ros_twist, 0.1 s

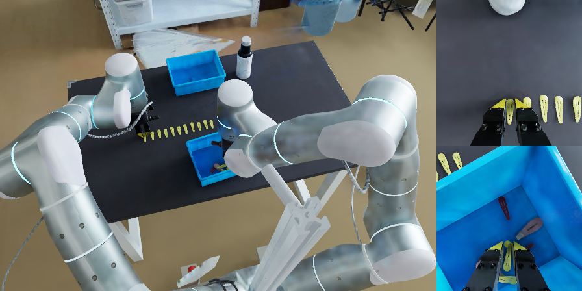R 479 -48 24, 0 1 -100, -40 -92 -1, 14. L 679 248 13, 0 0 -100, -4 -100 0, 12. Camera -108 146 1091, 52 -13 -85, -25 -97 0

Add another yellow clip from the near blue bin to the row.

right_twist: {linear: {x: 0.000, y: 0.000, z: 0.000}, angular: {x: -0.02, y: -0.01, z: 0.02}}
right_gripper: {position: 0.002}
left_twist: {linear: {x: 0.000, y: 0.000, z: 0.000}, angular: {x: 0.00, y: 0.00, z: 0.00}}
left_gripper: {position: 0.007}
